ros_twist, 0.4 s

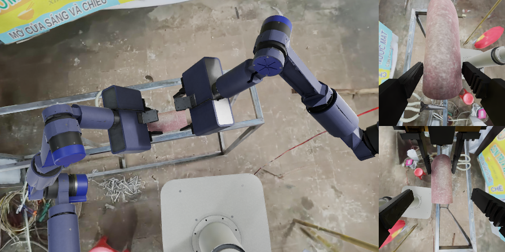R 476 117 1235, -6 54 -84, 99 12 1, 76. L 466 188 1179, 7 -54 -84, -99 -13 0, 51. Camera 306 111 1952, 18 -1 -98, -8 -100 0

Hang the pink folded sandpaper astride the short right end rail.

right_twist: {linear: {x: 0.000, y: 0.000, z: 0.000}, angular: {x: 0.00, y: 0.00, z: 0.00}}
right_gripper: {position: 0.076}
left_twist: {linear: {x: 0.006, y: -0.024, z: 0.100}, angular: {x: 0.00, y: 0.00, z: 0.00}}
left_gripper: {position: 0.046}
